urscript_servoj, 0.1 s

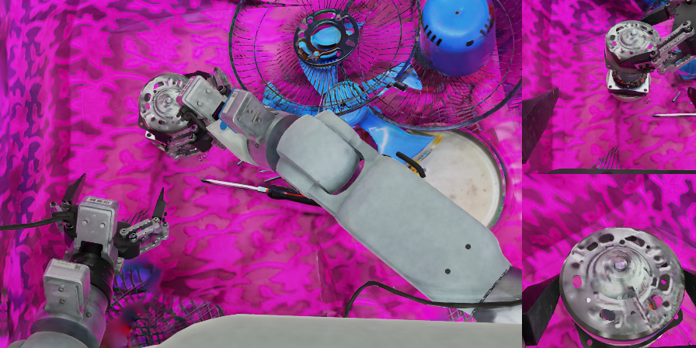R joints -48 76 -26 80 13 -24 -13, 410 178 140, 37 69 -62, 88 -47 -1, 93. L joints 118 -69 -27 -123 -13 10 -7, 279 216 226, 81 -10 -58, -14 -99 -1, 101. Camera 110 33 1202, 19 1 -98, 4 -100 0
servoj([-0.8409, 1.3211, -0.4524, 1.4027, 0.2186, -0.4175, -0.2263]) # right
rq_move(22) # right
servoj([2.0624, -1.2107, -0.4789, -2.1502, -0.2276, 0.1825, -0.1163]) # left
rq_move(0) # left

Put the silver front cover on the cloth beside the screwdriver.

servoj([-0.8394, 1.3087, -0.4448, 1.4622, 0.2257, -0.4590, -0.2208]) # right
rq_move(69) # right
servoj([2.0624, -1.2099, -0.4785, -2.1502, -0.2282, 0.1823, -0.1171]) # left
